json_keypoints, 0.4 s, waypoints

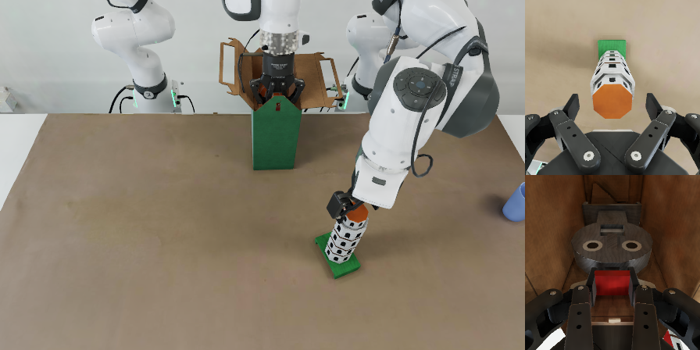R 377 30 222, 26 0 -97, -1 100 0, 35. L 682 188 228, 0 -1 -100, 36 -93 1, 86. Camera 1045 -31 878, -58 3 -81, 2 100 2
{"right": {"points": [346.6, 30.3, 338.4, 377.7, 2.9, 222.5, 377.0, 57.8, 222.4]}, "left": {"points": [682.3, 188.6, 347.6, 701.0, 138.0, 227.9, 662.7, 237.2, 227.2]}}

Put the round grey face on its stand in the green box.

{"right": {"points": [347.1, 28.8, 324.1, 377.9, 18.5, 208.2, 377.7, 38.9, 208.1]}, "left": {"points": [682.1, 188.3, 348.1, 701.0, 138.1, 228.2, 662.0, 237.4, 228.0]}}
